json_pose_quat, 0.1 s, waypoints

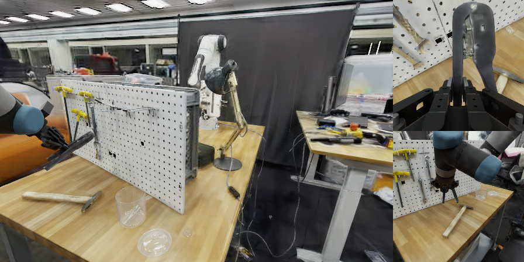R 518 300 178, 55 -26 -79, -58 -80 -14, 13. Camera 157 -445 468, 84 45 -30, 48 -88 2
{"arm": {"position": [0.518, 0.300, 0.178], "rotation": [0.032, 0.894, -0.312, 0.321], "gripper": 0.013}}

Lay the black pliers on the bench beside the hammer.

{"arm": {"position": [0.518, 0.313, 0.161], "rotation": [0.029, 0.892, -0.351, 0.282], "gripper": 0.000}}
